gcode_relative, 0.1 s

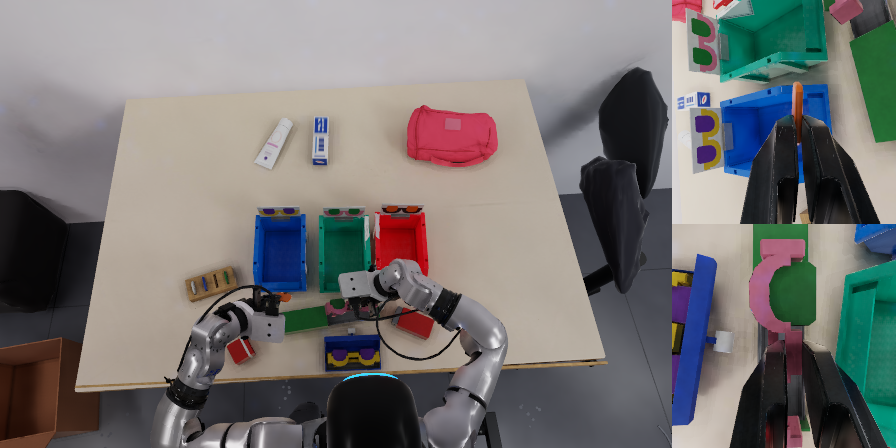R 273 4 83, -13 57 -81, 98 17 -4, 9. L 256 157 167, 52 -56 -65, -74 8 -67, 4. Camera 33 38 1035, 41 0 -91, 0 -100 0

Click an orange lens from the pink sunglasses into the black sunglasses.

T1 G91 G1 X-0.3 Y-0.2 Z-3.2 A0.0 B0.0 C0.0 S0.0
T2 G91 G1 X0.0 Y0.0 Z0.0 A0.0 B0.0 C0.0 S0.0
